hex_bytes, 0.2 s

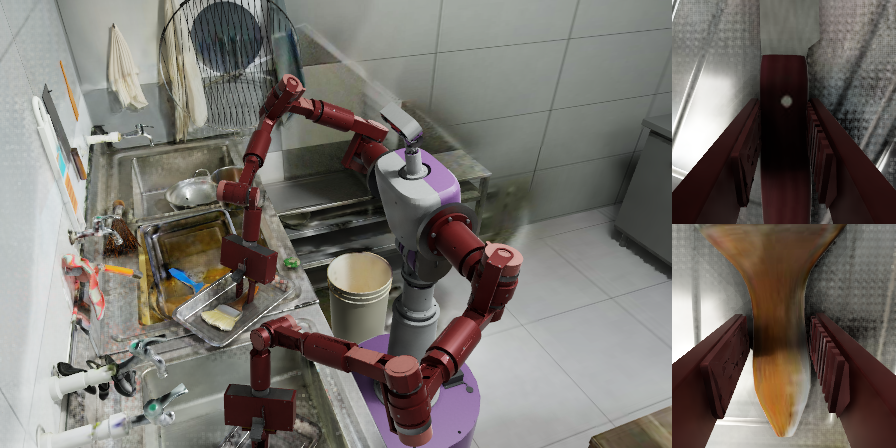R -256 957 1043, -15 96 -22, -84 0 54, 32. L -180 1122 683, -4 95 -30, -99 0 11, 22. Base. Camera 970, 0 56 83, 100 0 0

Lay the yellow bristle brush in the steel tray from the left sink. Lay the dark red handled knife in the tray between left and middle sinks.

80A7E676E7FB7E8803FFF8317F8758811805803FFF800800800
